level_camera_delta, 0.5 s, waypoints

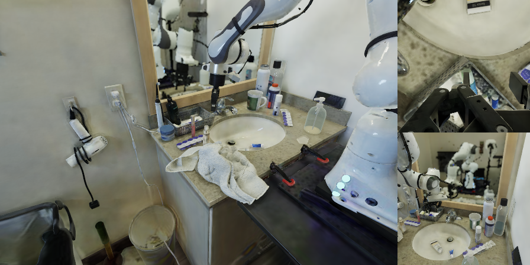R 69 401 892, -11 99 -11, -15 -13 -98, 52. Camera 512, -1 52 85, 100 1 0

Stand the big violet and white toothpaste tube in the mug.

R450512526494492509499
